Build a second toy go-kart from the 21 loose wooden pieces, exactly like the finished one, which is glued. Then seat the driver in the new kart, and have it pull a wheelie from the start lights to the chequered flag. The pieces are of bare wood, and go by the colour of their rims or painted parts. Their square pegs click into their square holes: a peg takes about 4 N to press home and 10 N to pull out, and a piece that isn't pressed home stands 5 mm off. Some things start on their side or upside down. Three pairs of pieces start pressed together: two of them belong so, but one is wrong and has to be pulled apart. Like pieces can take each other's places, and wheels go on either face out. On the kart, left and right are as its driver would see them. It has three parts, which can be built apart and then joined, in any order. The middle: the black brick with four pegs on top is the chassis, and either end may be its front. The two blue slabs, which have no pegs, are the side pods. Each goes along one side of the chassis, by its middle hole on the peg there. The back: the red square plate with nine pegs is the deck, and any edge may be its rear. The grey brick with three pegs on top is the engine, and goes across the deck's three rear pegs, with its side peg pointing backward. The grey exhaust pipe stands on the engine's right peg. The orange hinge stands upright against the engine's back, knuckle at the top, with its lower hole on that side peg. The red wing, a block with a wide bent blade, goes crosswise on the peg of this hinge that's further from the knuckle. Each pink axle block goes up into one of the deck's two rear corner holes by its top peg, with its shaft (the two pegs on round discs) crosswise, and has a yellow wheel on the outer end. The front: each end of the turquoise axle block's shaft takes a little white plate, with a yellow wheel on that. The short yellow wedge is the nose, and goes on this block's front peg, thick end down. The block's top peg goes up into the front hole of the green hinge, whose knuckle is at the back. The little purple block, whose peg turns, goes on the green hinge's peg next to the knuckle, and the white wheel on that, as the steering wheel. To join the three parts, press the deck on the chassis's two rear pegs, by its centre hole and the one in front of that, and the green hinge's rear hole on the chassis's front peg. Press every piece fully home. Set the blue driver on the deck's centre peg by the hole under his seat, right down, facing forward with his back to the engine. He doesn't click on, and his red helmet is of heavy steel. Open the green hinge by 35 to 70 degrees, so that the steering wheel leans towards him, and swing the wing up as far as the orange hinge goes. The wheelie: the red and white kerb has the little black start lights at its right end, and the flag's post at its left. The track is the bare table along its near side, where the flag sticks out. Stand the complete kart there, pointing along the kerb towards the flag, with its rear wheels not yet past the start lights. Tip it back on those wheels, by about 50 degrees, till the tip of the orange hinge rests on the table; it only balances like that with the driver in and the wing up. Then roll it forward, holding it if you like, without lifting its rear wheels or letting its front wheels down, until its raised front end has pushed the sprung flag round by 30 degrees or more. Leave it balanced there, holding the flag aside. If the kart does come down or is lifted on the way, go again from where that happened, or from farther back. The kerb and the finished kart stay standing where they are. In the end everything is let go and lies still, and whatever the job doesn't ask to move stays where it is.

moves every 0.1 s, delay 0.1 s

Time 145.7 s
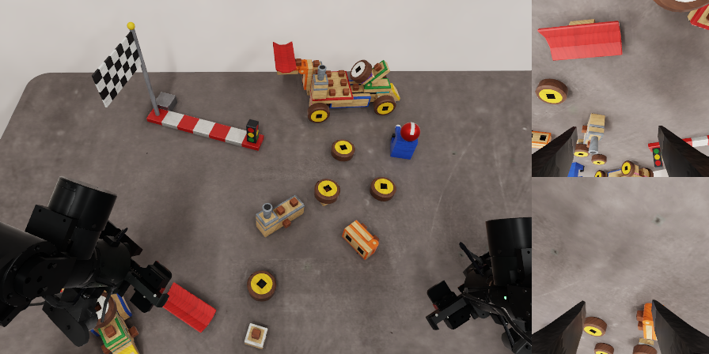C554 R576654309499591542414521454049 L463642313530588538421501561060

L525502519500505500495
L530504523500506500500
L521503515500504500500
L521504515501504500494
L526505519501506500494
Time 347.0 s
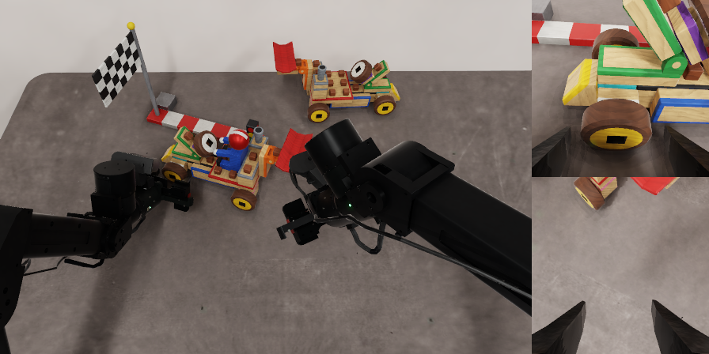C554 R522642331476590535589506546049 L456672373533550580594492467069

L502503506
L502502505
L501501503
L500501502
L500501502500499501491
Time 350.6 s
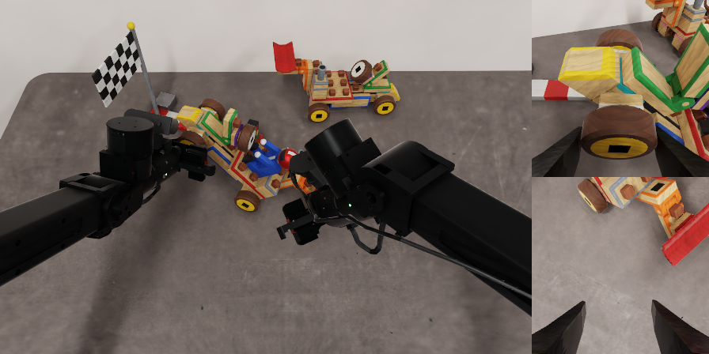C554 R522642331476590535589506546049 L471644371535550579593492464051

L502494498
L498497499
L496499500
L495500500
L495500500
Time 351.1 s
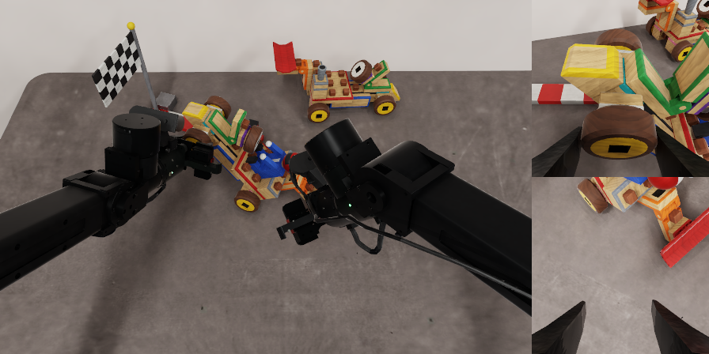C554 R522642331476590535589506546049 L473642370535550579593492464051

L495500500
L495500500
L496500500
L497499501
hold
hold
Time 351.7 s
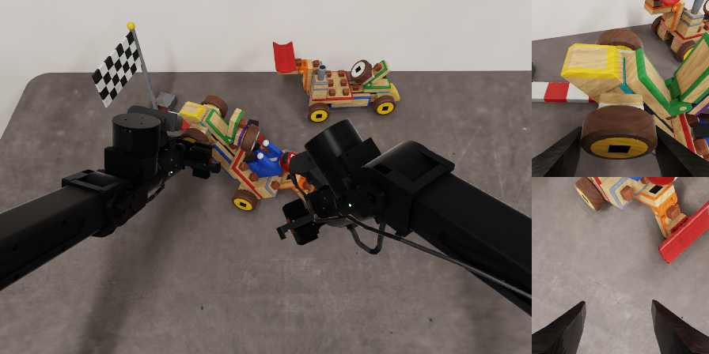C554 R522642331476590535589506546049 L472642370533550580594493466051

hold
L494501503500501500504
L487502505
L480502508
L477502510
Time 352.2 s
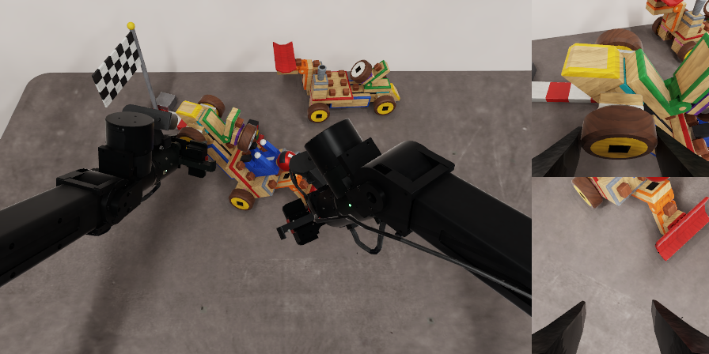C554 R522642331476590535589506546049 L469642371534550580594491466051

L478502510
L478501510
L477500510
L476500511
L476500511
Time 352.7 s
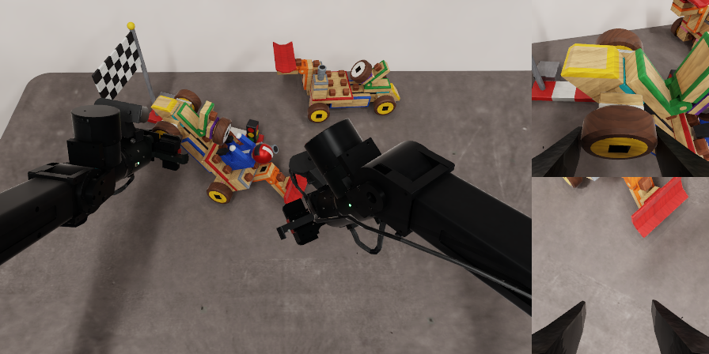C554 R522642331476590535589506546049 L457642375533550580594491467051

L479500510
L486501507
L489501505
L490501505
L490501505
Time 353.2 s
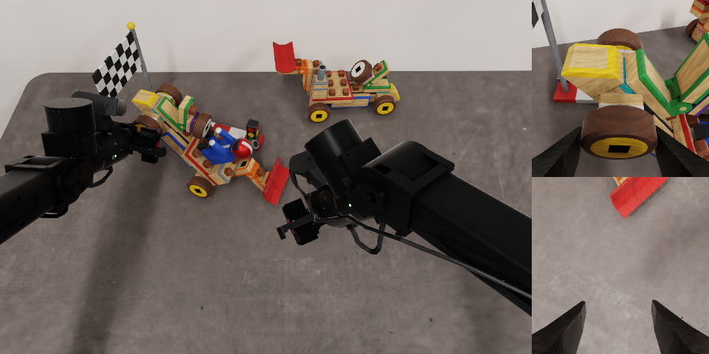C554 R522642331476590535589506546049 L449642378533550580594492467051

L491502505
L495501503
L496501502
L495501503
L493502504
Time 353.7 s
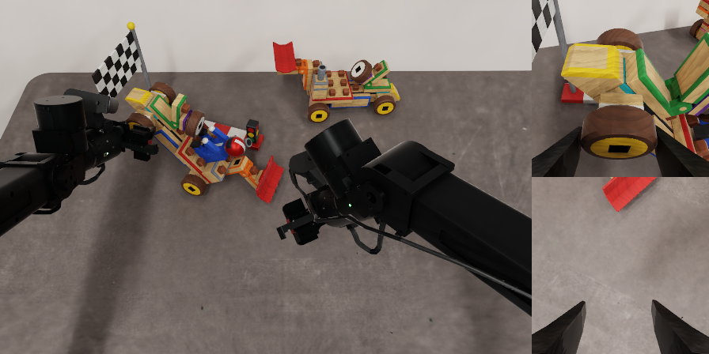C554 R522642331476590535589506546049 L445642380533550580594492466051

L492502504
L495501503
L497500502
hold
hold
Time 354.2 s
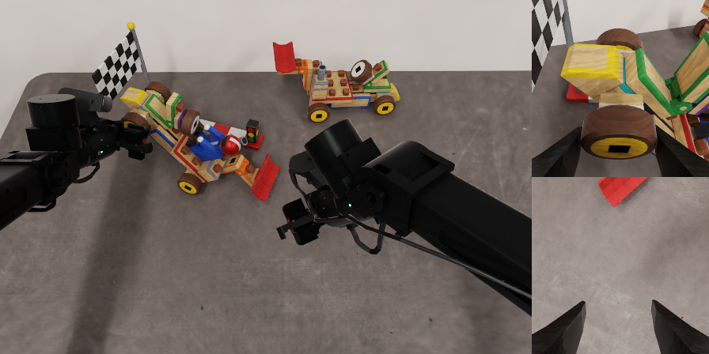C554 R522642331476590535589506546049 L443642381533550580594491466051

hold
L495499503
L491498505
L484498507
L479499509
L476500510
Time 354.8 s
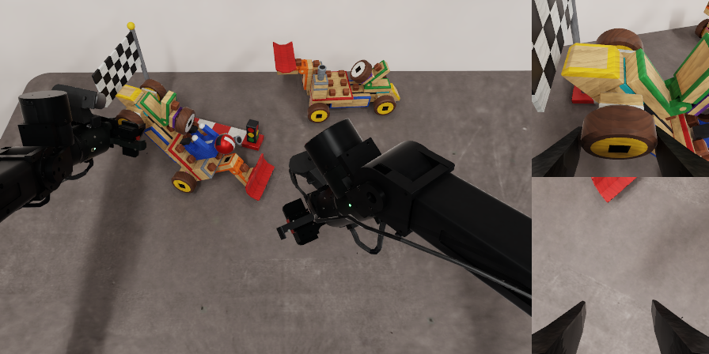C554 R522642331476590535589506546049 L439642382534550579593491465051

L475499510
L475500510
L478500509
L486500507
L489500505
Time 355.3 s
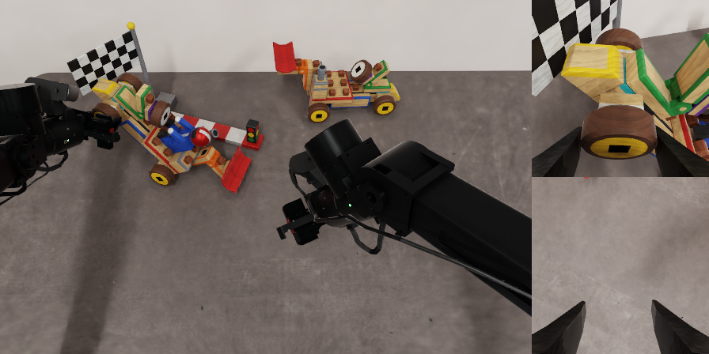C554 R522642331476590535589506546049 L428642386533550580594492466051

L491500505
L490500505
L490500504
L494500503
L495501503
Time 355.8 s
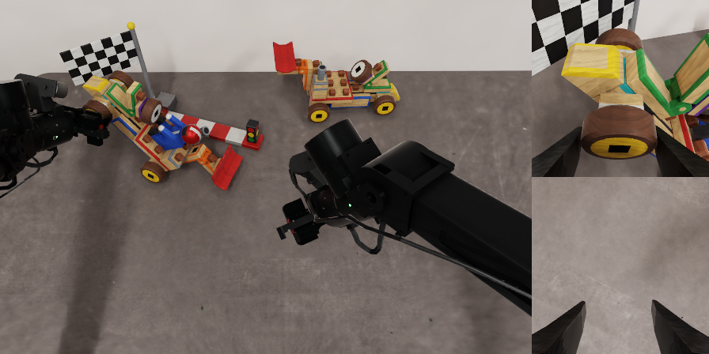C554 R522642331476590535589506546049 L423642388534550580594492466051

L495500503
L492500504
L490500504
L492500503
L496500502
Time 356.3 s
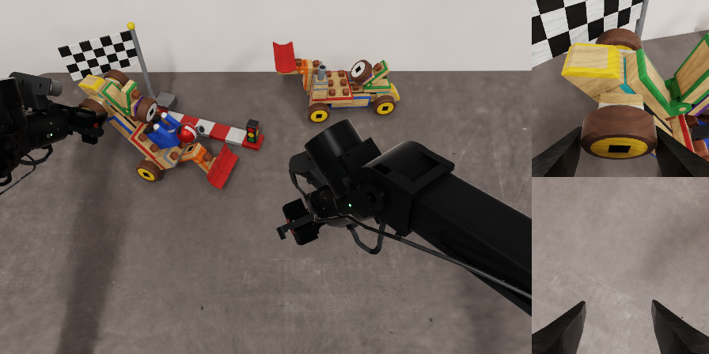C554 R522642331476590535589506546049 L421642389535550579593491465051

hold
hold
hold
L500501501500500501518
L500500500500500501518
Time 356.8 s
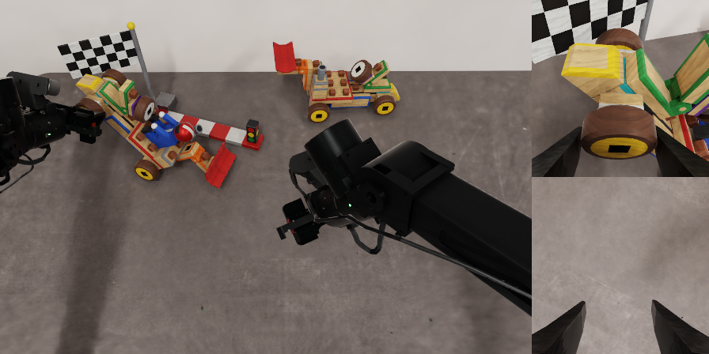C554 R522642331476590535589506546049 L420642389533550580594492466054

L501500500500500501512
L502499500
L502499500
L502499500
hold
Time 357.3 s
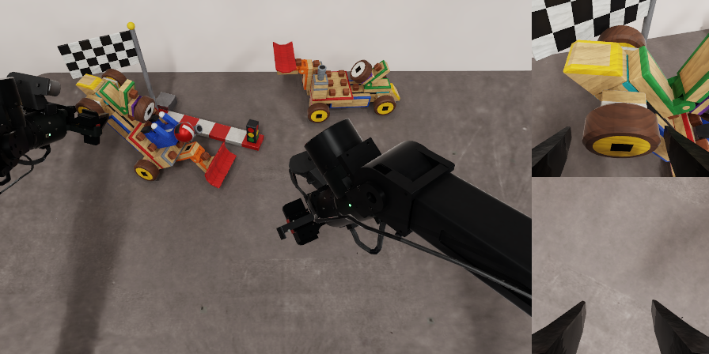C554 R522642331476590535589506546049 L420642389533551580594492467068

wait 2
L498495495
L495492489
L491489483
L489489480
L490489478
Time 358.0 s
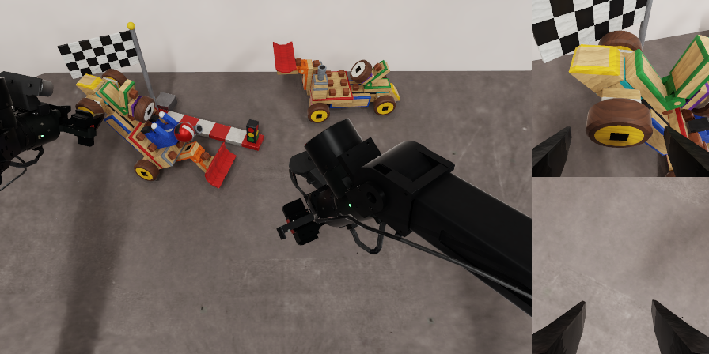C554 R522642331476590535589506546049 L418638385532550580594493467068

L492489478
L492489478
L491490478
L492492481
L494493484
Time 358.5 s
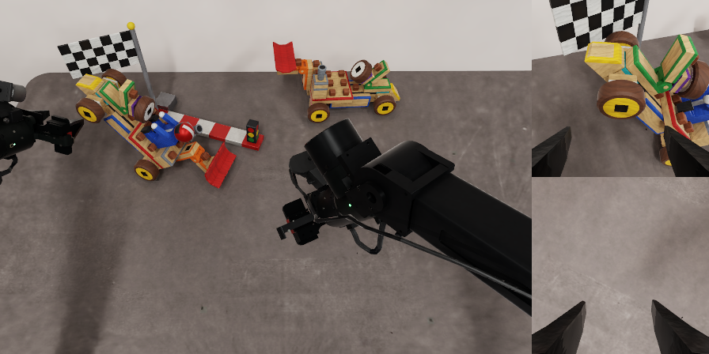C554 R522642331476590535589506546049 L414632376532550580594493467068

L498498490
L500500495
L501502497
L501502498
L500502498
L500502498
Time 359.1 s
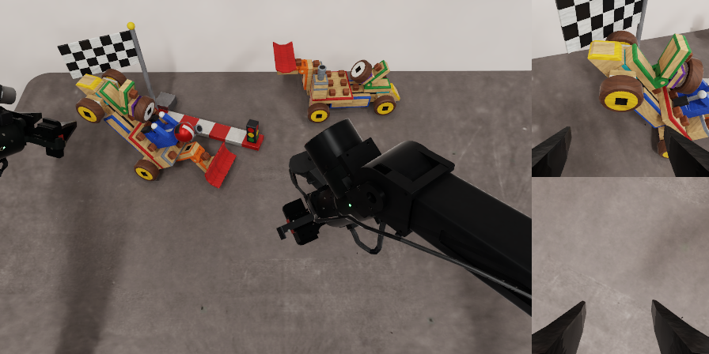C554 R522642331476590535589506546049 L413630373532550580594493467068

L500501498
hold
hold
hold
hold
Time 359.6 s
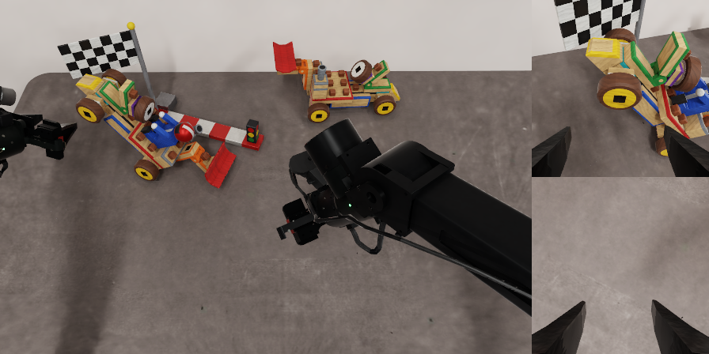C554 R522642331476590535589506546049 L413631373533551580594492466068

hold
hold
hold
hold
hold
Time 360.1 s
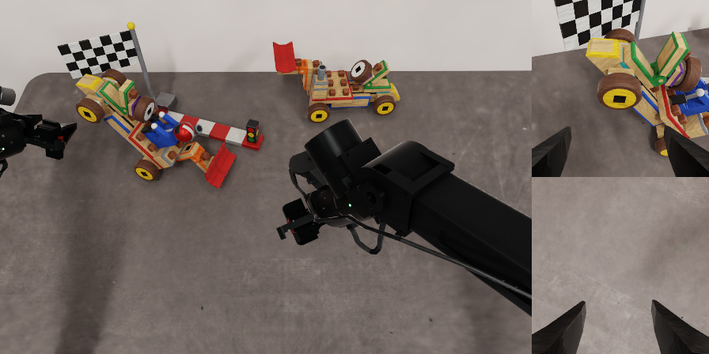C554 R522642331476590535589506546049 L413631373533551580594492466068

hold
hold
hold
hold
hold
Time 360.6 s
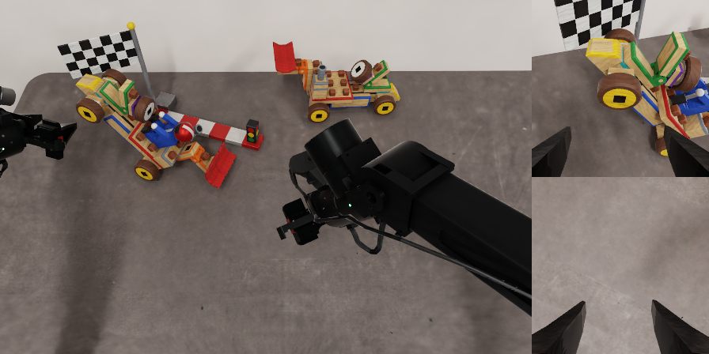C554 R522642331476590535589506546049 L413631373533551580594492466068

done
